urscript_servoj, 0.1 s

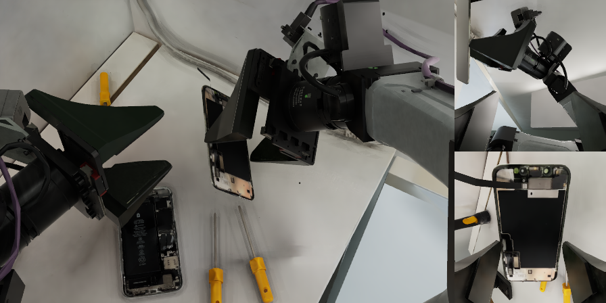R joints 0 80 43 -15 -38 26, 300 -85 101, 47 62 -62, 0 -71 -71, 74. L joints -13 51 13 37 37 -90, 234 15 214, 64 -77 -2, 2 -1 100, 86. Camera -119 -5 710, 55 -9 -83, -16 -99 0
servoj([0.0052, 1.3995, 0.7448, -0.2644, -0.6661, 0.4478]) # right
rq_move(39) # right
servoj([-0.2298, 0.8814, 0.2210, 0.6435, 0.6435, -1.5664]) # left
rq_move(4) # left

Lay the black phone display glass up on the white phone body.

servoj([-0.0383, 1.1872, 0.5128, 0.1437, -0.9227, 0.9371]) # right
rq_move(69) # right
rq_move(0) # left
